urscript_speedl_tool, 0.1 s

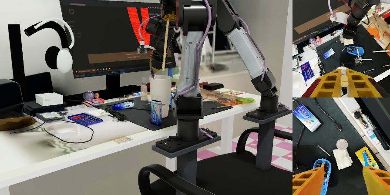R 28 227 1408, -38 92 -2, -6 0 100, 59. L 78 4 1181, -23 69 68, 97 11 22, 6. Camera 366, 0 24 97, 100 0 0

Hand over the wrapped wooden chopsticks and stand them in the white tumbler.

speedl(in_tool([0.015, 0.004, 0.159, 0.01, 0.04, -0.02]), a=5) # right
rq_move(60) # right
speedl(in_tool([-0.141, 0.006, 0.134, 0.04, 0.05, -0.03]), a=5) # left
rq_move(255) # left
